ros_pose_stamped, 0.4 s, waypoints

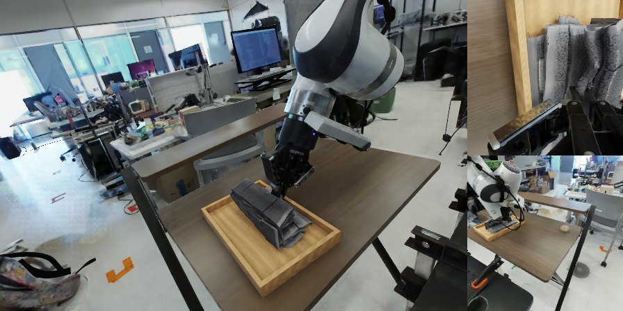R 591 165 56, 6 54 -84, 12 83 55, 9. Camera 279 424 348, 80 -45 -40, -56 -80 -21
pose: {position: {x: 0.5911, y: 0.1651, z: 0.0560}, orientation: {x: 0.065, y: 0.956, z: 0.285, w: 0.011}}
gripper: {position: 0.0095}

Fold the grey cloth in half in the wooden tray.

pose: {position: {x: 0.5855, y: 0.1519, z: 0.0694}, orientation: {x: 0.056, y: 0.965, z: 0.257, w: 0.014}}
gripper: {position: 0.0479}
